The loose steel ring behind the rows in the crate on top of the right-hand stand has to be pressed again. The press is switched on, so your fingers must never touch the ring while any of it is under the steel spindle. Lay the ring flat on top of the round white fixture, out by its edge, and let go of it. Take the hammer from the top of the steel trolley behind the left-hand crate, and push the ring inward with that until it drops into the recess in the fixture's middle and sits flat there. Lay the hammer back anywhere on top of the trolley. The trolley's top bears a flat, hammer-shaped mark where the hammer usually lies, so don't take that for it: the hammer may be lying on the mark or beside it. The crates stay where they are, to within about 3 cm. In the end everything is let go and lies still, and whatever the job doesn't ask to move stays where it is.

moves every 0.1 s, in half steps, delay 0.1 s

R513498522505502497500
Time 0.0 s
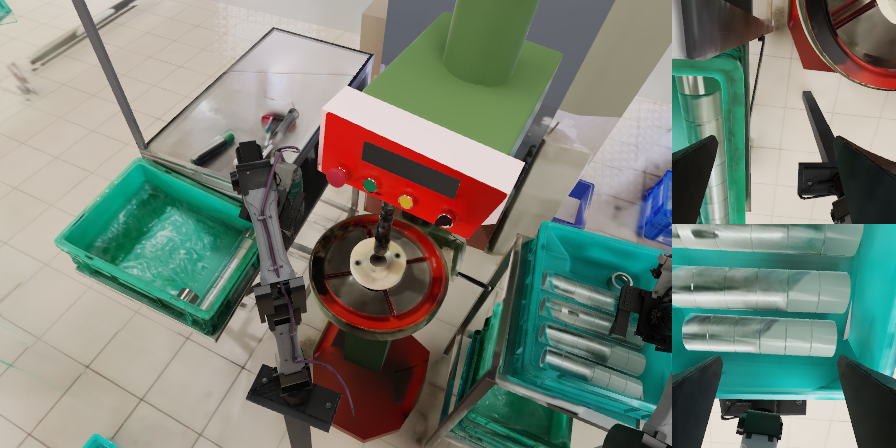C550 R661708352518588543594498465087 L467709425517589543593499464087

R525498542511506496500
R541496565517508492493
R546498572517512494494
R543496568517512494500
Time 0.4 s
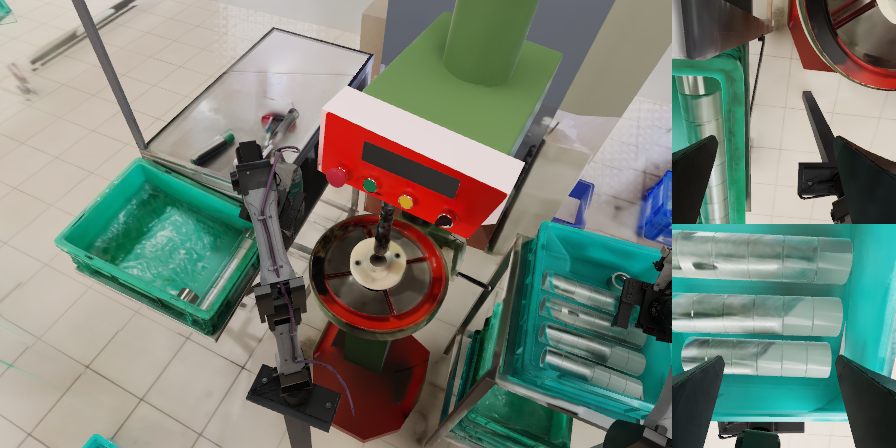C550 R666709361521584549593498463081 L467709425517589543593499464087

R544490570519514494495
R546484572523514491495
R547482574523514491500
R547480574523516491495
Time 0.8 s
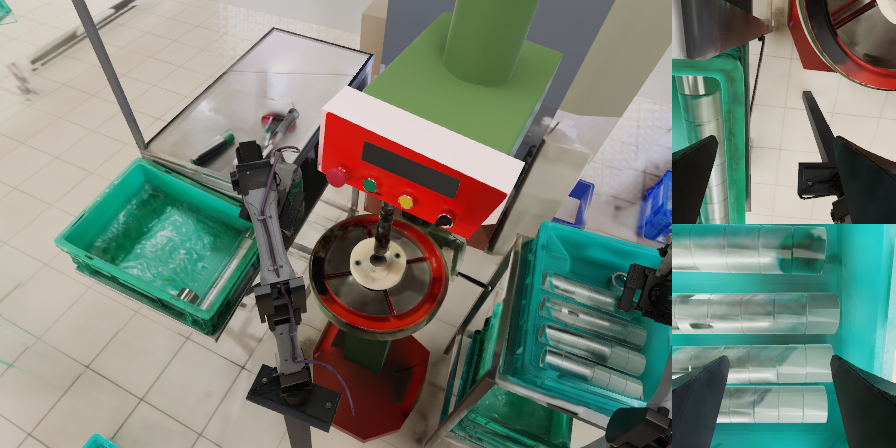C550 R673710372527579555591498459077 L467709425517589543593499464087

R548478578525516491495
R548474578525514491500
R542474571523512491500
R536474564521512493500
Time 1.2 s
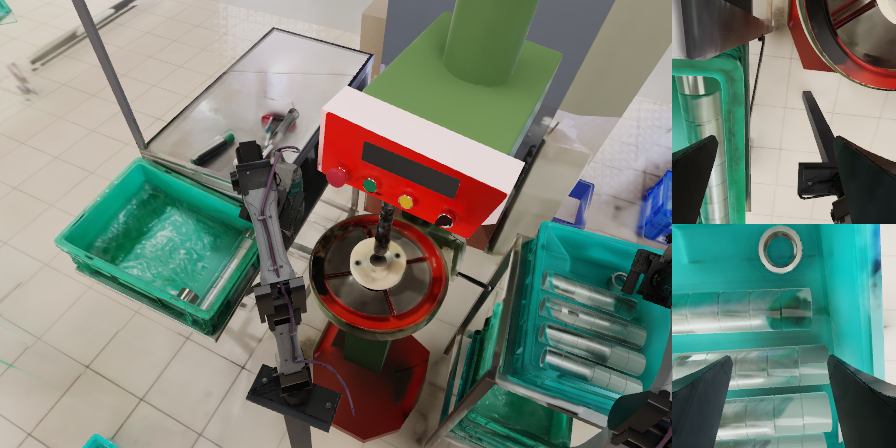C550 R681710384534572561588498453072 L467709425517589543593499464087

R528474555519510494500
R525472550519510494500
R519472541517508494500
R516472535515508495494
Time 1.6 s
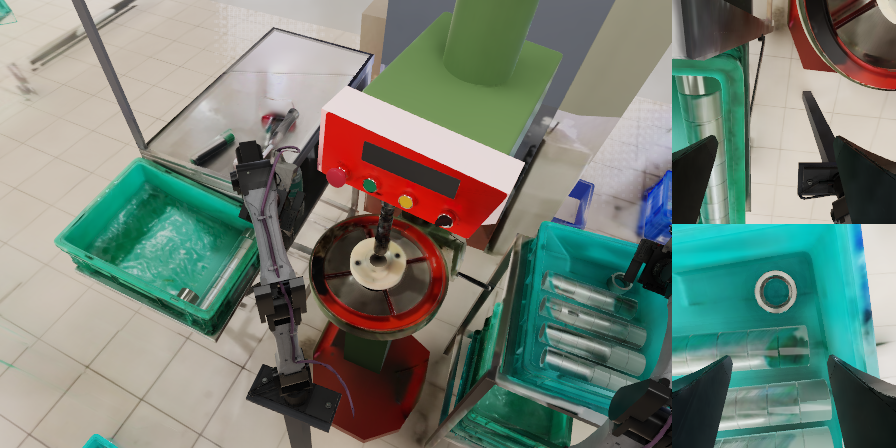C550 R686710391538567564587499450072 L467709425517589543593499464087

R513472532513506495494
R513472530513506495500
R513474530513506495500
R513474530513504495500
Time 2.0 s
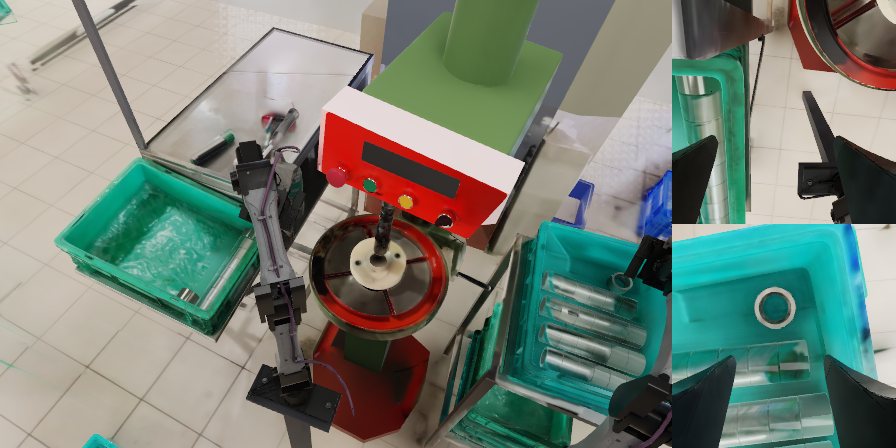C550 R687710394539565565586499448066 L467709425517589543593499464087

R513474530513504495500
R510474527511504496500
R507474521511504496500
R506472517509504496500
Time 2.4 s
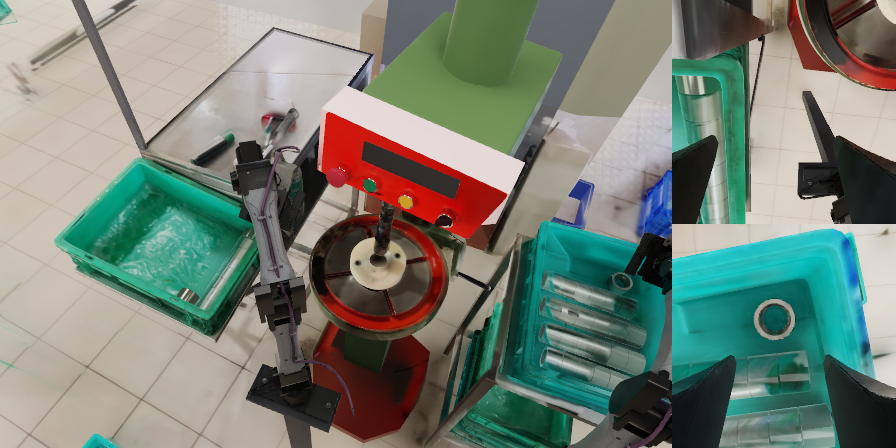C550 R689710396540564566585500448066 L467709425517589543593499464087

R503472516509504496500
R503474514510502498500
R501476512508502498500
R501476512508502498500
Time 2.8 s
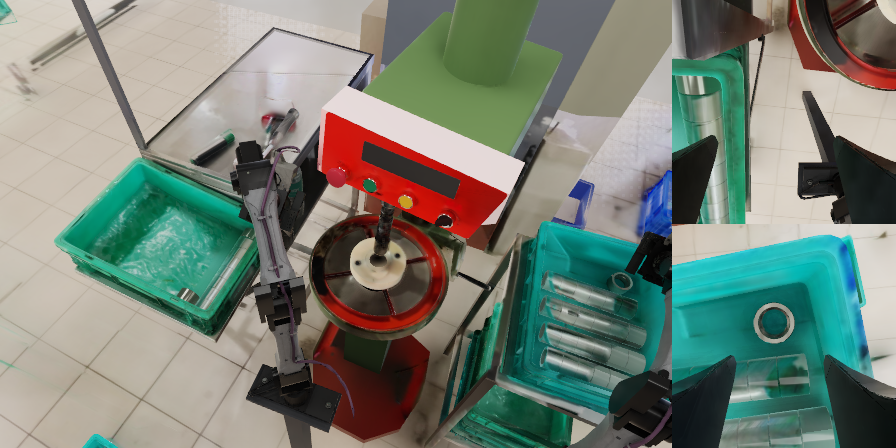C550 R689709396541563566585499447066 L467709425517589543593499464087

R501476514508502498500
R501476512508502498500
R501478512508502498500
R501480512508502498500
R501478512508502498500
R501480512508502498500
R501478512508502498500
R501480512508502498500
R501480512508502498500
R501480512508502498500
R501480512508502498500
R501480512508502498500
R500480510508502498500
R502484508
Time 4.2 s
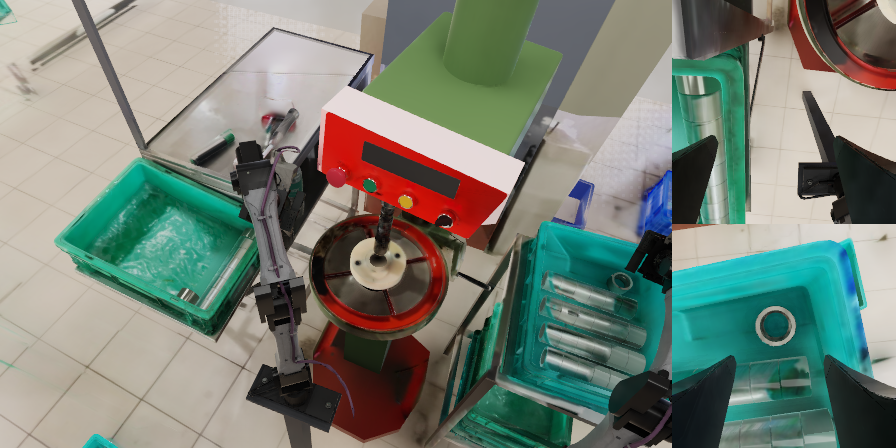C550 R689708397542561567585500447066 L467709425517589543593499464087

R501490504
R503492503
R503494503
R502496502
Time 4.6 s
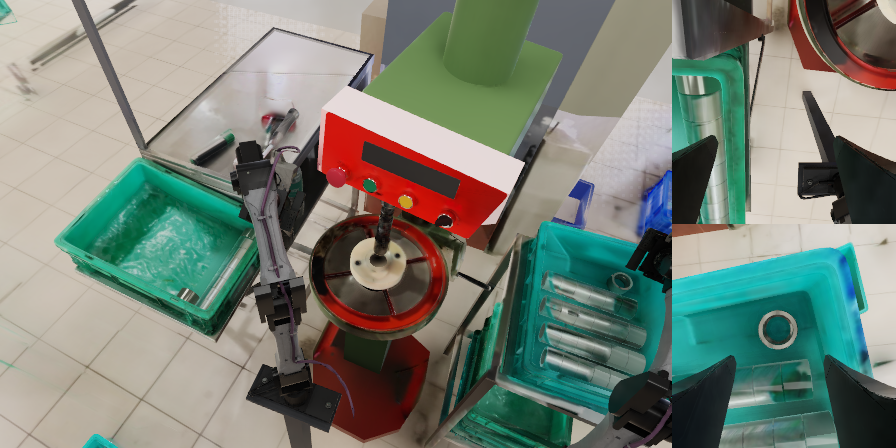C550 R689707397542561568585501447066 L467709425517589543593499464087

R502496502
R502496502
R502496502
R502496502
R502496502
R502496502
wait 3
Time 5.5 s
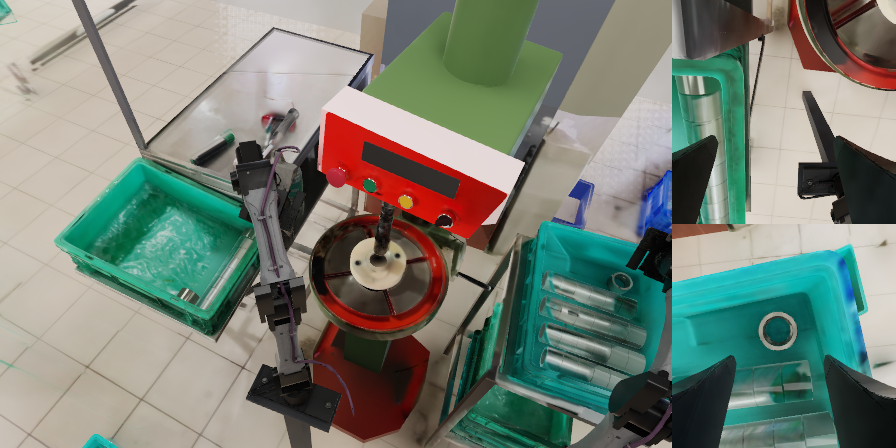C550 R689707398542560568585501447066 L467709425517589543593499464087

hold
R502522508498500498500
R503544514495500497500
R501578516491500498500
R501608512484502499500
R498590502484502501500
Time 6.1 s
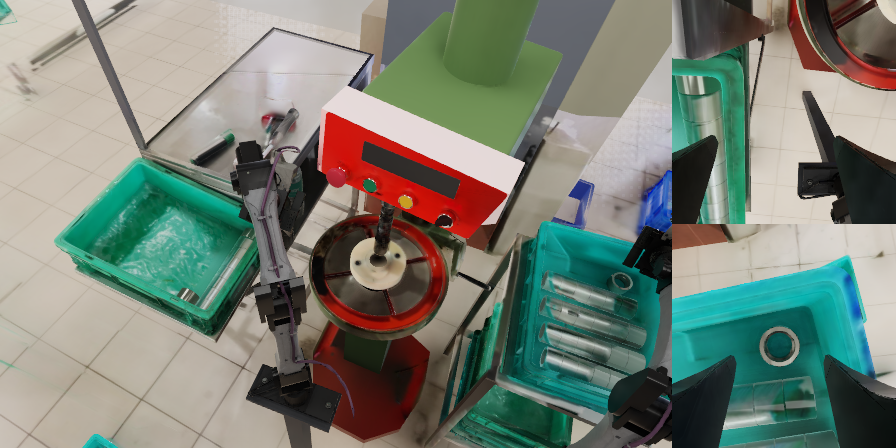C550 R690713402544558568584499446066 L467709425517589543593499464087

R501586504485502499500
R504590507485500499500
R500582502485500499500
R500580498484500501500
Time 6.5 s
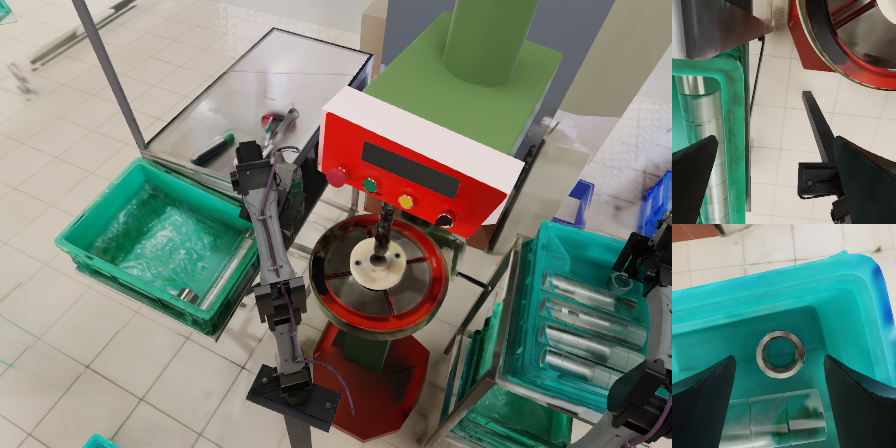C550 R691722405546559566584497445066 L467709425517589543593499464087

R502570498487498499500
R500568498490498500500
R497574495486498501500
R494566493486498503500
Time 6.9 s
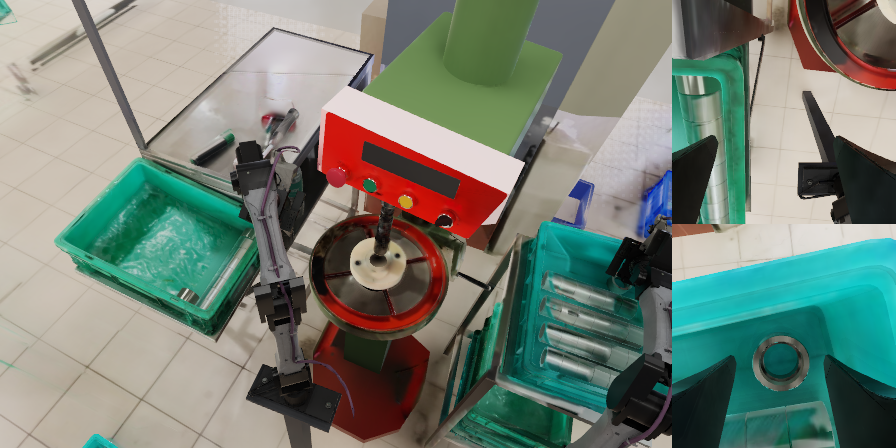C550 R692728406546560565583496445066 L467709425517589543593499464087

R494560493488496503500
R496552493490496500500
R496552491490496500500
R494554491488496503500
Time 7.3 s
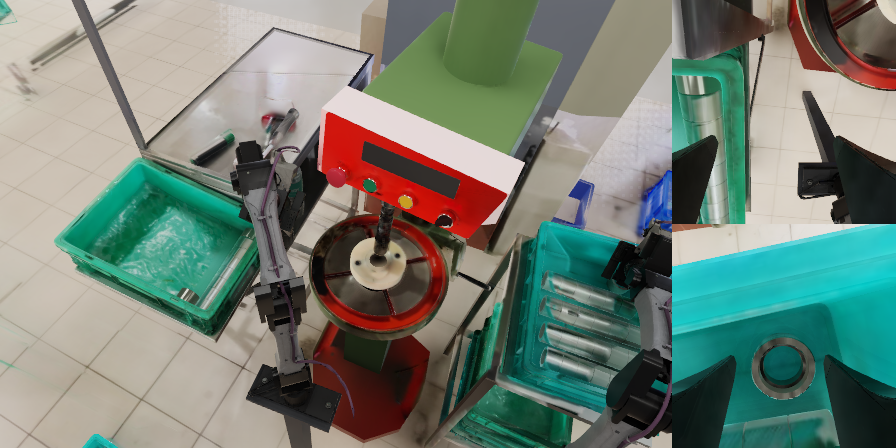C550 R692732407546560565583495445066 L467709425517589543593499464087

R494550489488496503500
R498538490490498502500
R502526489492498500500
R500524490492498500500
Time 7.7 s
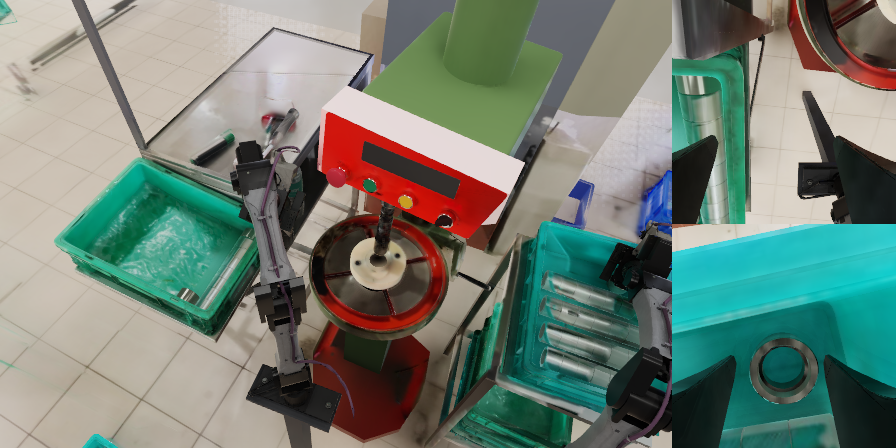C550 R692734407546561564583495445066 L467709425517589543593499464087

R500524490492498500500
R500524490492498500500
R500524490494498499500
R500522490494498499500
R500522490492498500500
R499522488492498502500
R500522490492498502500
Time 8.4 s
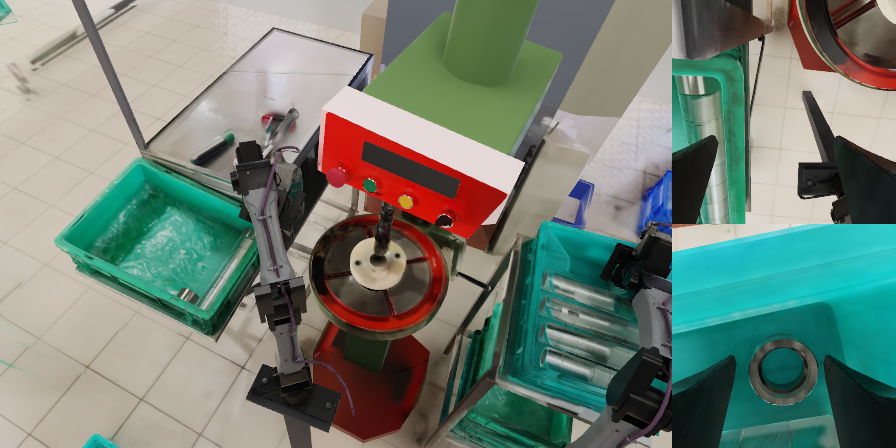C550 R692734407546561564583495445066 L467709425517589543593499464087

R500522490494498501500
R500520490494498501500
R499520488494498501500
R499520488494498501500
R499520488494498501500
R497520488494498501500
R500524490494498501500
R501522494
R501518494496498501495
R499518494496498501495
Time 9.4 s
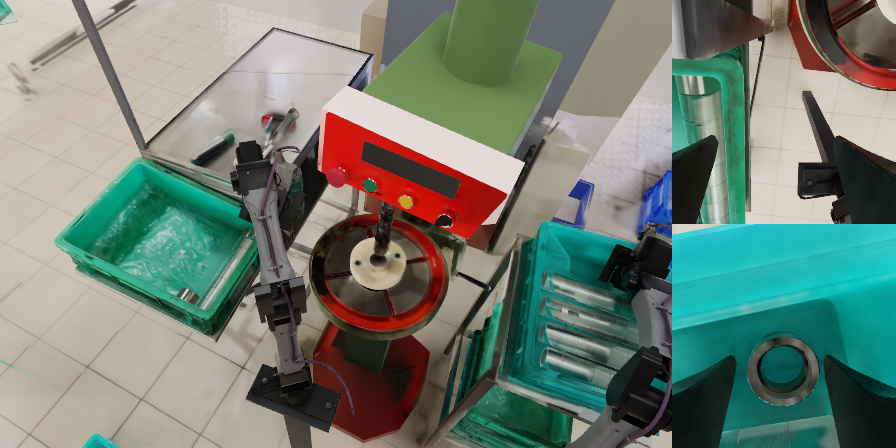C550 R692736407546562564584494446064 L467709425517589543593499464087

R499518494
R499516494
R499516494
R499516494
R499514494
R499514494
R499514494
R499514494
R499514494
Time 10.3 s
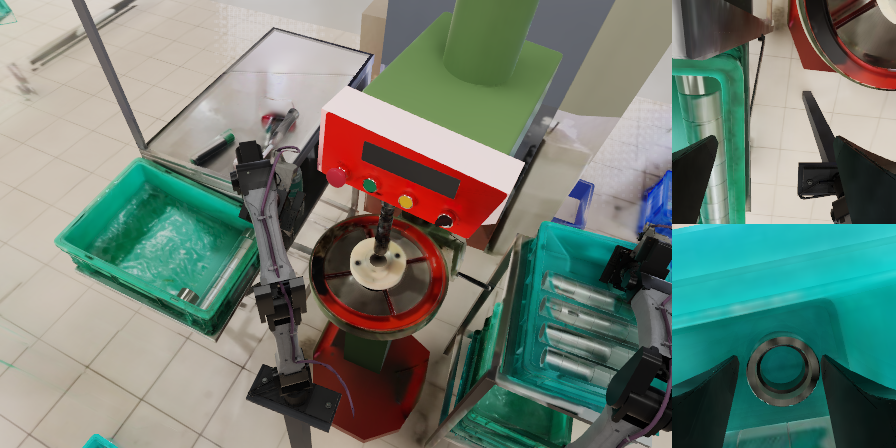C550 R692736407546562564584494446062 L467709425517589543593499464087

R499512496496498501460
R500508498498498500460
R500504498498500500460
R500504498498500500460
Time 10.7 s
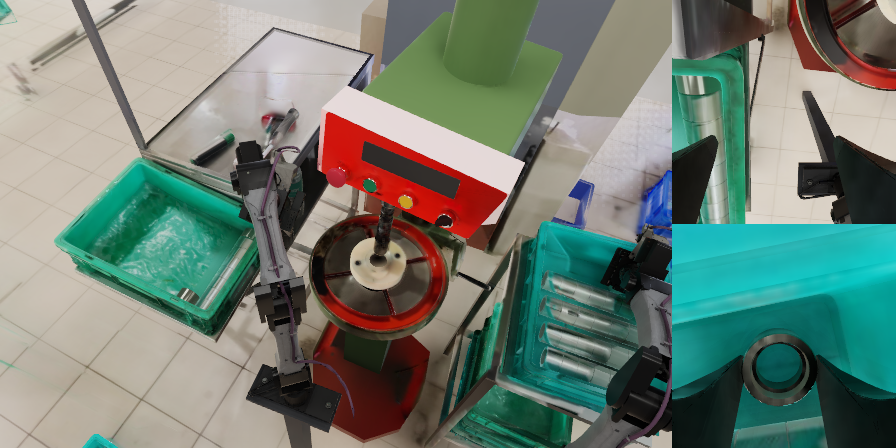C550 R692737406546562563584493446052 L467709425517589543593499464087

R500504498498500500460
R495478497
R490452494
R484422491502498502490
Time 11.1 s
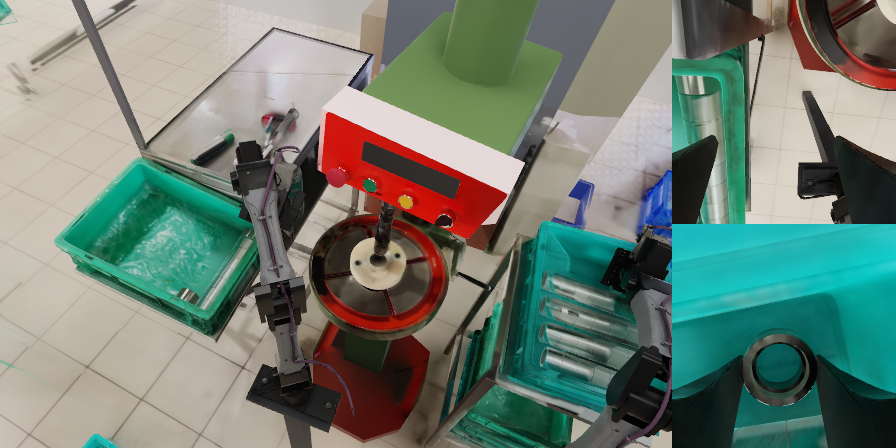C550 R691738404545566561584493446052 L467709425517589543593499464087

R484394499510496498490
R483382508515496495490
R475372506521492493490
R464370502521488495490
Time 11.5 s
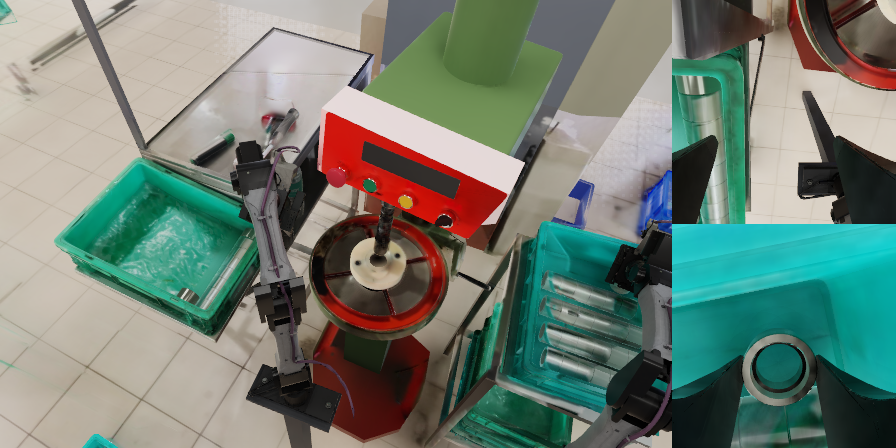C550 R690730403544567560584493447052 L467709425517589543593499464087

R454360496524486497490
R463366500525488494490
R459358499527486492490
R452360494525484494490
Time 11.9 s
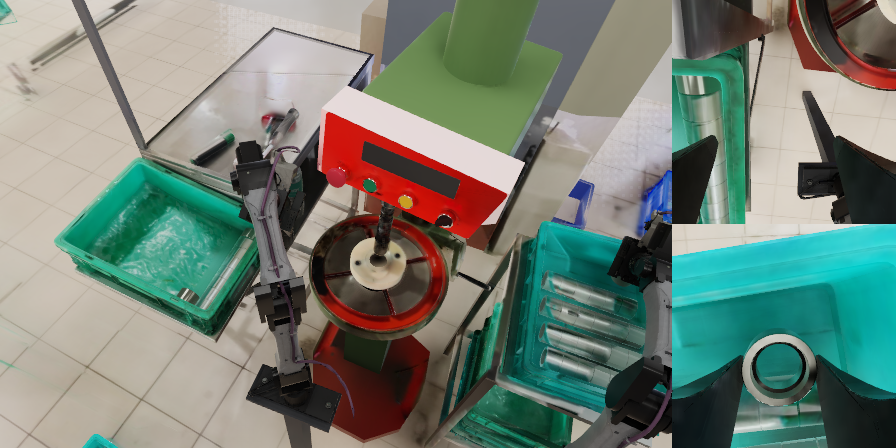C550 R686720403540565564587495450052 L467709425517589543593499464087

R443358492525482494490
R454374494523486495490
R443380494523484495490
R429386493523480495490
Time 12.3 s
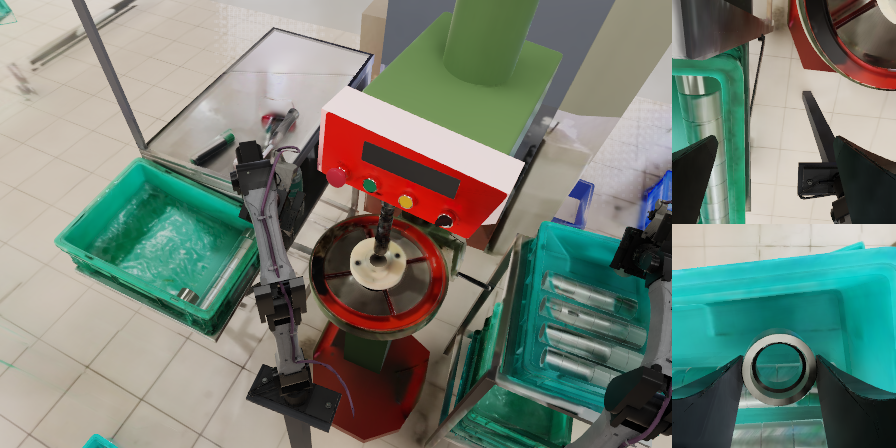C550 R680709403536563569590498456052 L467709425517589543593499464087

R415384494524476497490
R433394492524480497490
R429402493523480495490
R417418494521478495490
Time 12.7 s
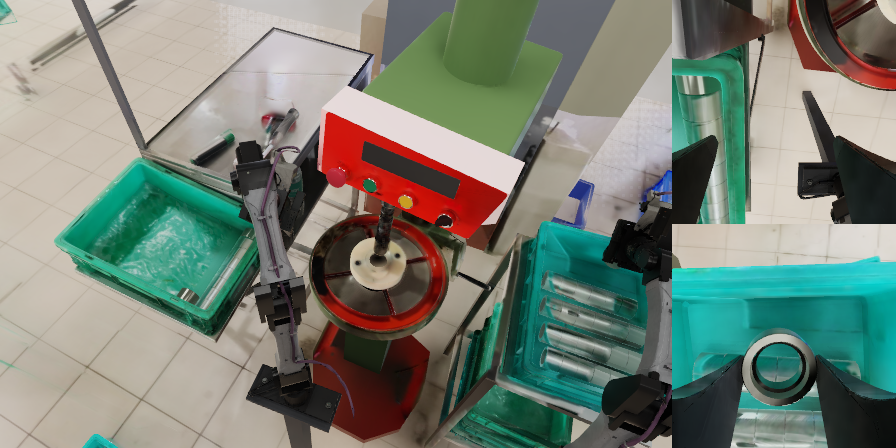C550 R671703403529560574593500464052 L467709425517589543593499464087

R399426497520474496490
R421436493518480498490
R425452494514482499490 L499492504504496499500
R421464497512480499490 L497486507508494500500
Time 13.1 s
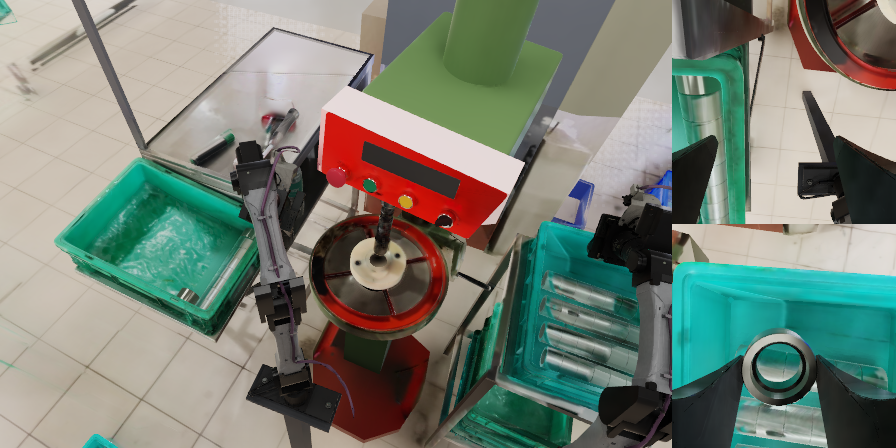C550 R658698405521556580597500474052 L467709425517589543593499464087

R406472500512476499490 L498478511514492499500
R429468495512482499490 L500480508512492499500
R429464493512482499490 L499470506516490499500
R423462494514480499490 L499458506522486497500
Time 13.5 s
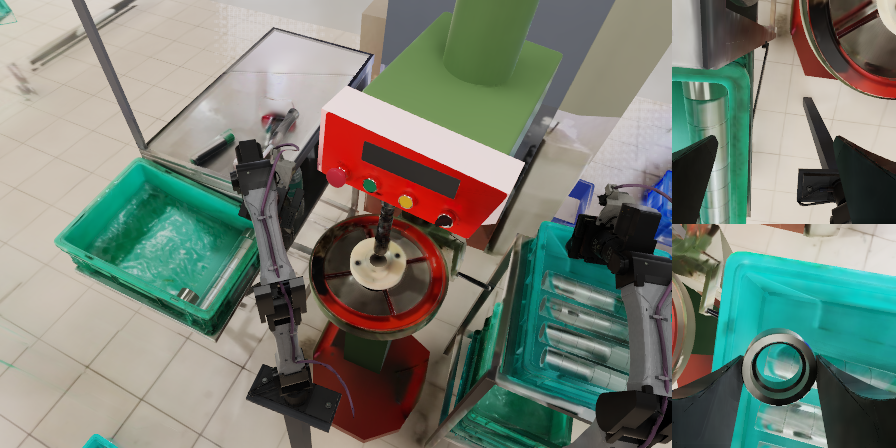C550 R647699407513556582599500484052 L466709427516587546594500467087

R405464498515476501490 L498448509528484496500
R429464493515482501490 L500454500522486497500
R433472492513484501490 L502452498521486495500
R429478493513482501490 L500448502525486494500
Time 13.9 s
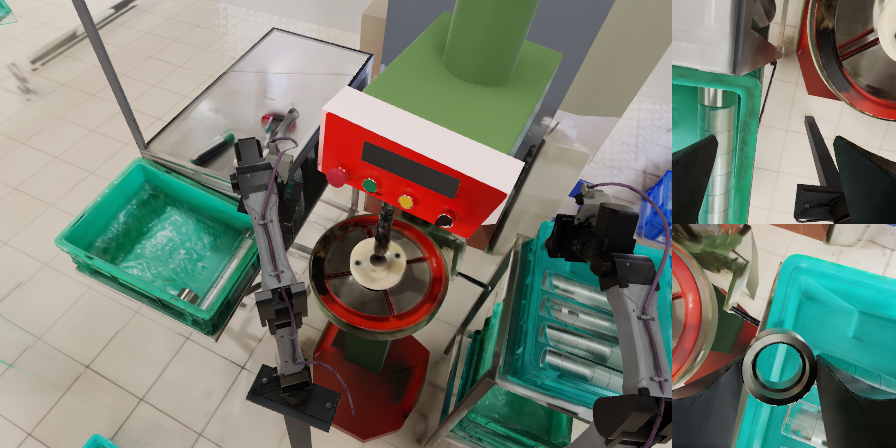C550 R635700409504554584600500495052 L466703429513582556596502474087

R411482497513478501490 L499440504529484494500
R435478492513482501490 L501450496523488493500
R441486490513484501490 L502448498523488491500
R439492493513482501490 L501444506527490490500
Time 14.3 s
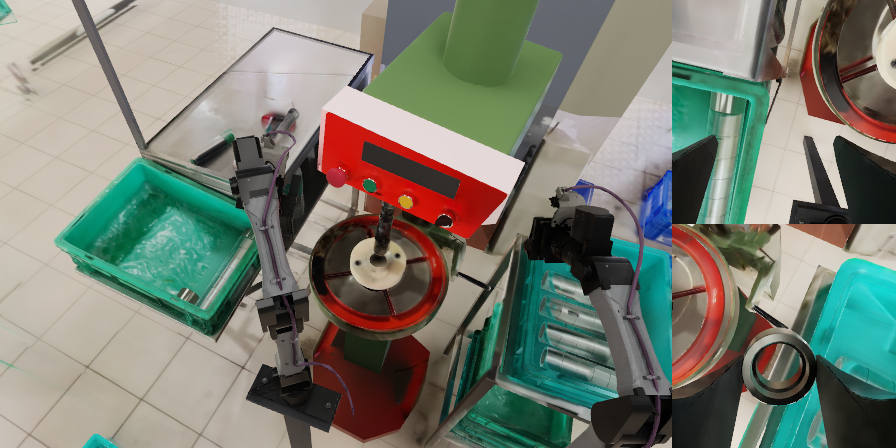C550 R624704411496553585600501504052 L465698431510575565598503480087

R423502494513478501490 L500434510533488491500
R441494492511482502490 L504440501527492492500
R447502491511484502490 L505440503527494490500
R446506495513484503490 L502440518528494490500
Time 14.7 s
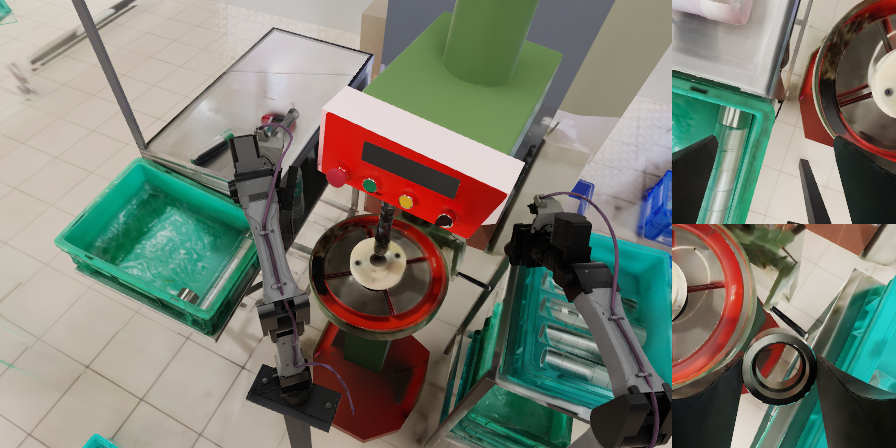C550 R615710412489552585599500512052 L464692434509568573599503485087

R436520496511480504490 L498434529533494491500
R449506491509484502490 L501446516527496492500
R453506492509484502490 L498450527525500491487
R449510499511484504490 L495450542527502490487
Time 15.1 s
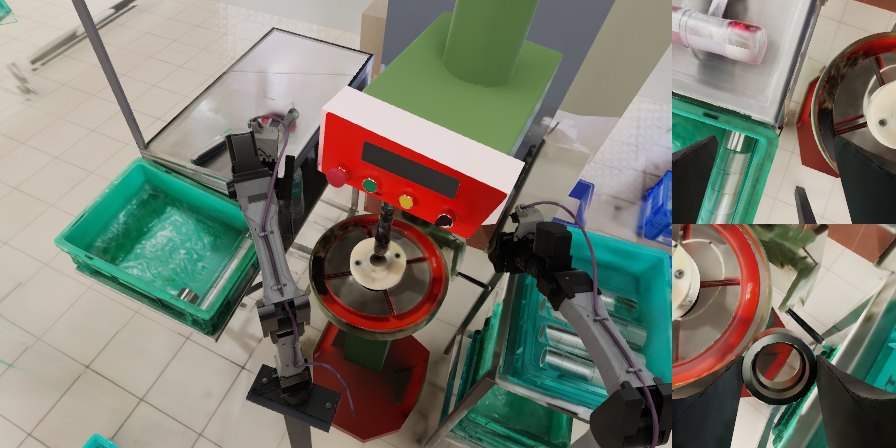C550 R607718414483550585598500520052 L463686440509557582599501489082

R439528501509480504490 L492448559530504489492
R450518496507484503490 L496462546523504491500
R449522501505482503490 L494474548519508492489
R442532506505482503490 L490472557521512493490
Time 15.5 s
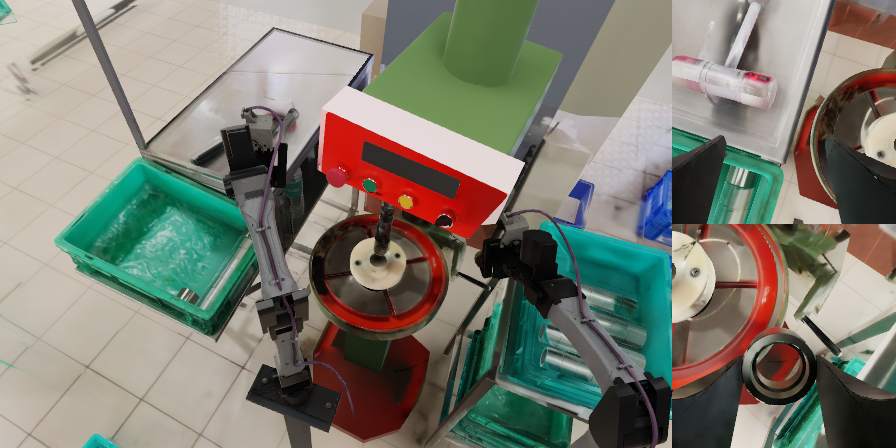C550 R600724414476546585596500527052 L461681448512546588599499488070

R430548509503478503490 L483474573523514493494
R443542502500482502490 L489482552515512495500
R444538504500482502490 L492480547517512494491
R437528510504482501490 L490470549522514497491
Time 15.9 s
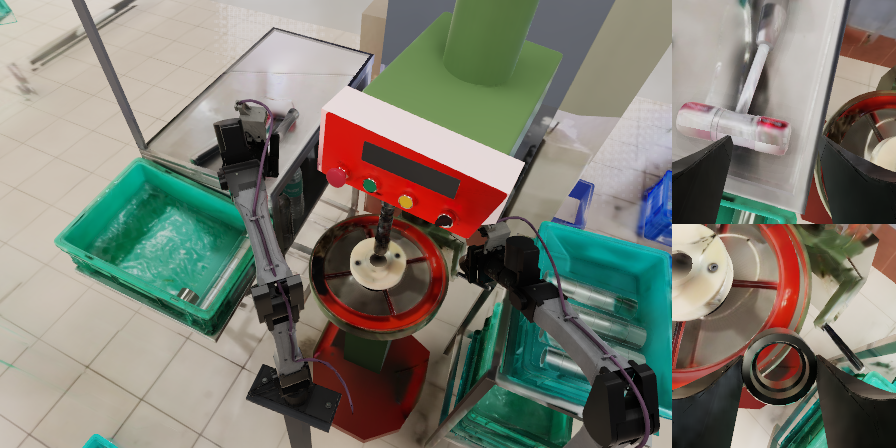C550 R592733416469546583594501534052 L458682459517539590598497483061

R425534514505480503490 L484468559524516497495
R440530505500482502490 L489482543516512497500
R440532505498482502490 L491486533514512497495
R435524512502482502490 L493478526516510499495
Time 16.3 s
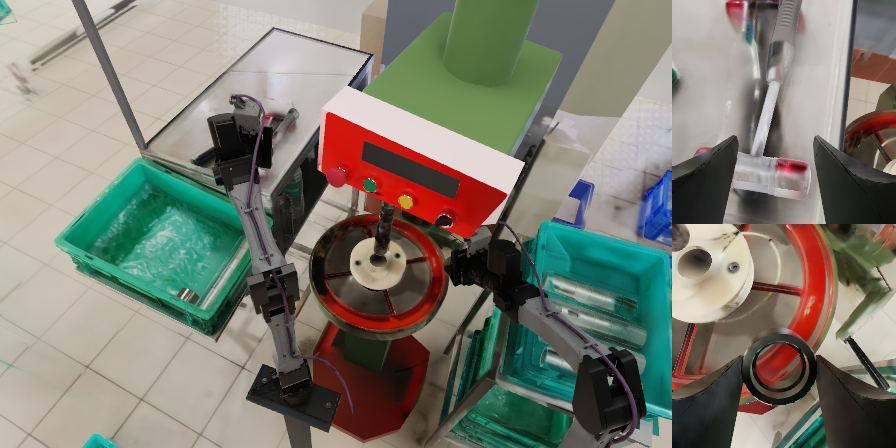C550 R583740418463545581591501541052 L456681468522532592597498477054

R417526516505478503490 L490478529516512499500
R433510512505482503490 L493486522510508498500
R432496515507482505490 L495490513506506499500
R427478522512482508490 L499480504508504500500
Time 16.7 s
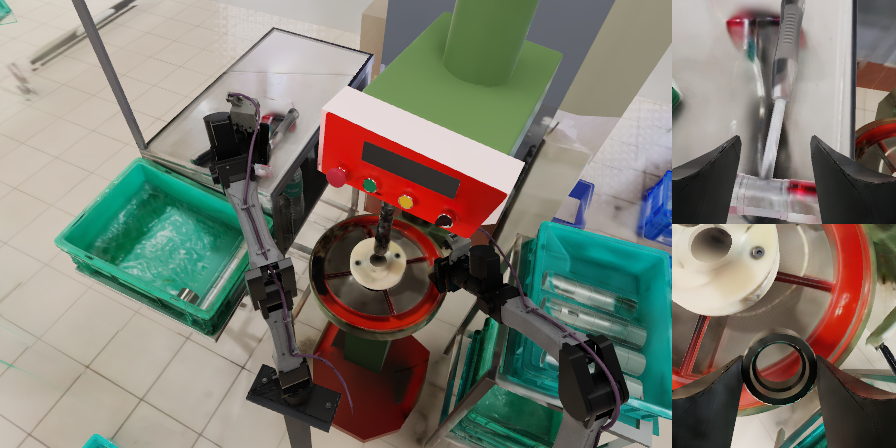C550 R574750419457549576588501548052 L455682472526528592597497474052

R420476526514480507490 L500470498511504502500
R427476520511482506490 L499472496509502502500
R436474518510484506490 L499474496508502500500
R445466518512486508490 L499474496508502500500
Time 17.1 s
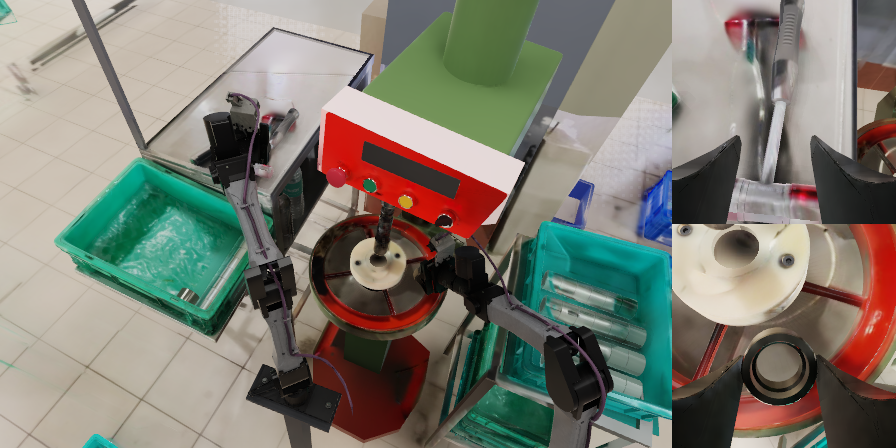C550 R565755420452548573584501555052 L455681473526527593596498473052

R449460519512486508490 L499476496506502501500
R452460516512488508490 L499476494506502501500
R456460514512488508490 L499476494506502501500
R464460512510490506490 L499476494506502501500
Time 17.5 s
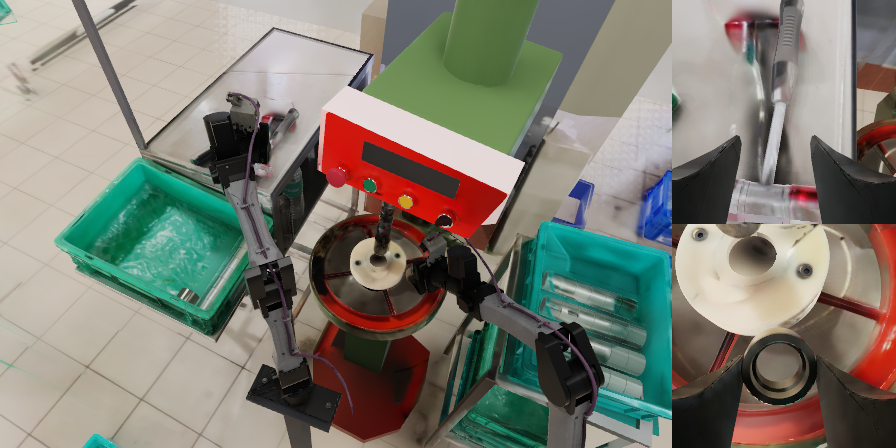C550 R560756421448547572582501558052 L455681473527527593596498473052

R475460516510494506490 L497476495506502501500
R485458517510496506490 L497476495506502501500
R492462518510498506490 L497476497506500501500
R494462520510498506490 L499476496506500501500
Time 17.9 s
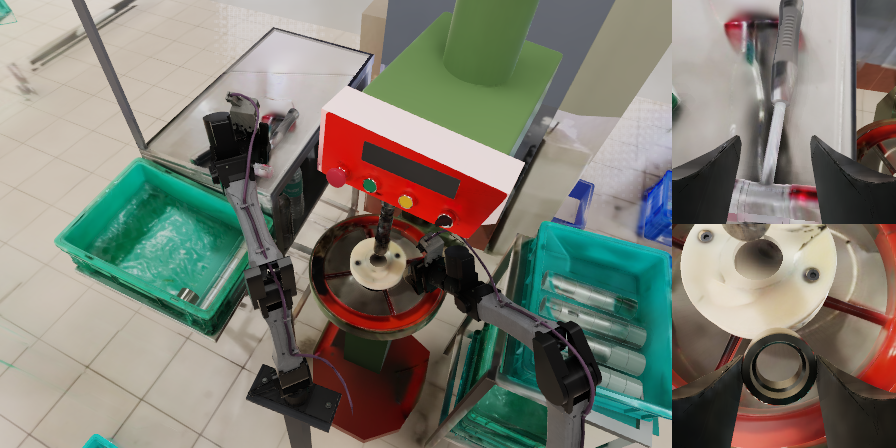C550 R559756421448547571581501559052 L455681473527527593596498473052

R492462518507498505490 L499476496506500501500
R489462517507498505490 L499476496507500503500
R489460517510498506490 L497478497507500503500
R491462514507496505490 L497476497507500503500
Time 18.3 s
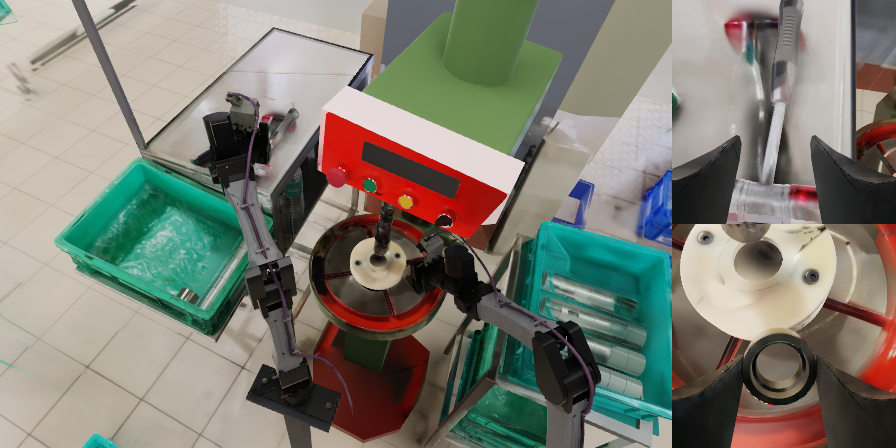C550 R559756422447546571581501559052 L455681473527527593596498473052

R491462514507498505490 L499478496507500503500
R491462514507498505490 L499476496507502503500
R491462514508498507490 L497478497507500503500
R491462514508498507490 L497476497507500503500
R491462514507498505490 L499476496506500501500
R491462514507498505490 L499476496507500503500
R491462514508498507490 L499476496507500503500
R491462514507498505490 L499478496507502503500
R491462514507498505490 L497476497507500503500
R500500500500500500490 L500500500500500500500
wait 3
R483500514
R465502528498498498490
R456496542
R449476546504498501490
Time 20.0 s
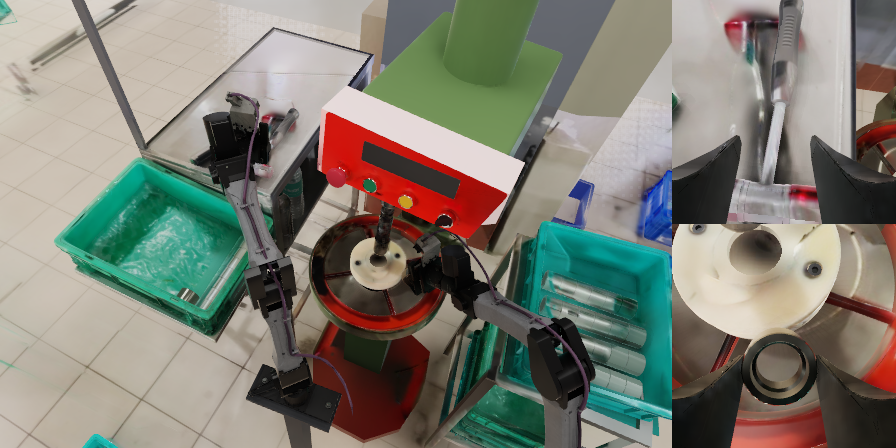C550 R558762424448551569581502559052 L455681473527527593596498473052

R450460542509498502490
R463464535509500502490
R473474528507500503490
R480484523505500503490
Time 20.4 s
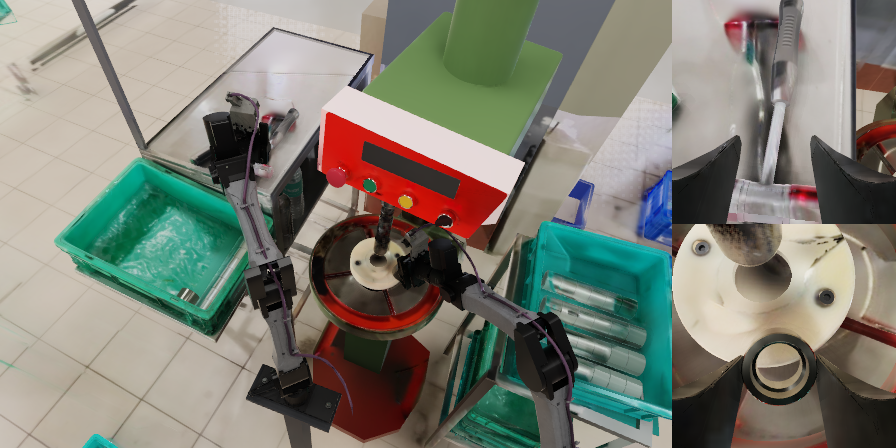C550 R552761428448551568580502560052 L455681473527527593596498473052

R483482516505500503490
R483480516507500503490
R483484514507500503490
R483488514507500503490
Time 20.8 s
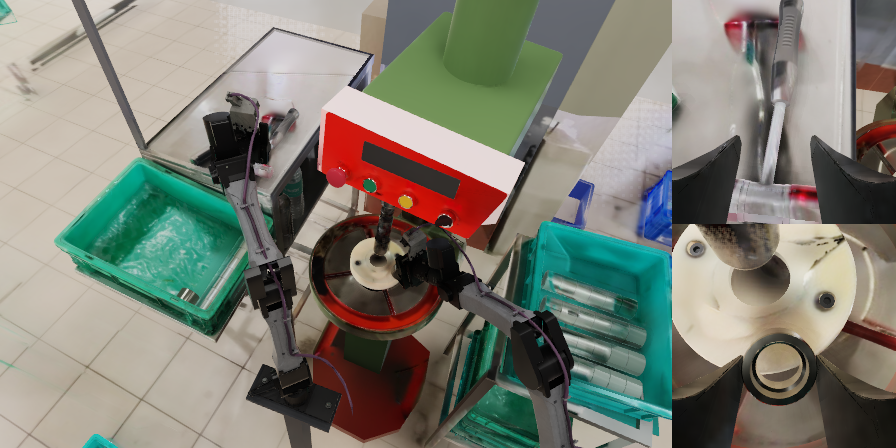C550 R552763429448551569580501560052 L455681473527527593596498473052

R482490512505500503490
R482494512
R482494510
R483496508
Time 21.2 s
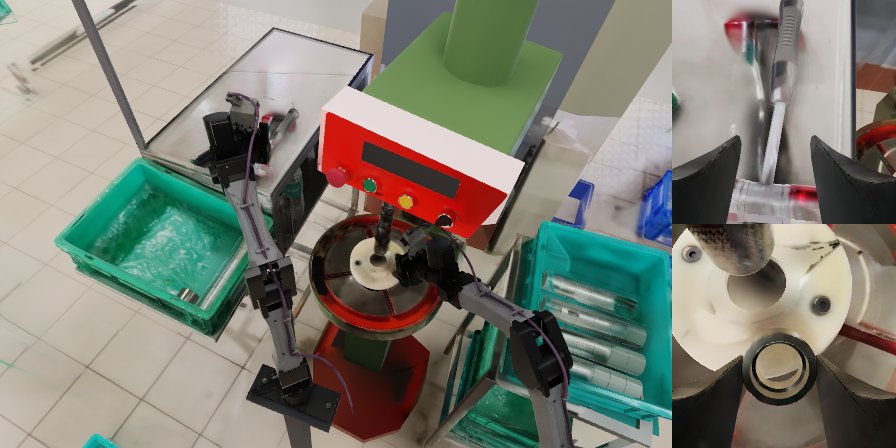C550 R552763430449550570581501559052 L455681473527527593596498473052

R483496508
R483496506
R483496506
R483496506
R483496506
R483498506
R483496506
R485498505
R486498503
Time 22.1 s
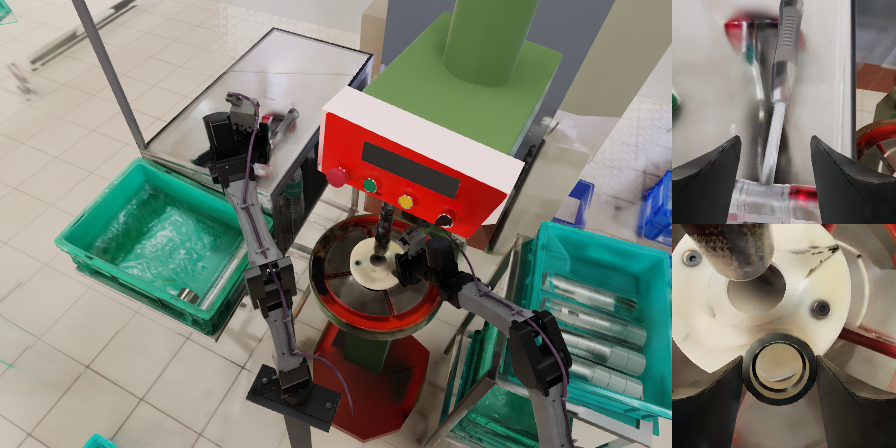C550 R552762431449550570581500559052 L455681473527527593596498473052

R486498503
R486500501
R486500501
R486500501
R486500501
R486500501
R486500501
R487500499
